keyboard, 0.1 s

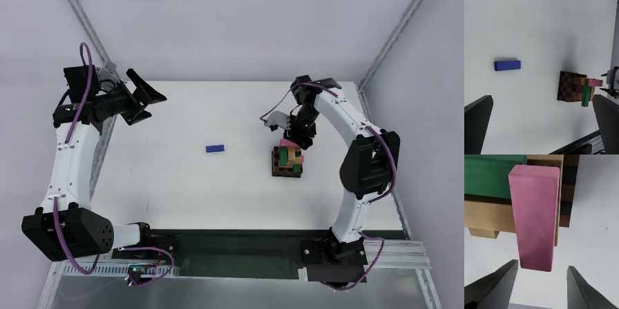R 247 730 452, -11 99 -3, 11 4 99, 46. L -240 553 475, 44 51 74, 69 -72 9, 92. Camera 852, -1 88 48, 100 1 0

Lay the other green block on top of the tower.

R> d1 r2 s4 i1 e4 j1
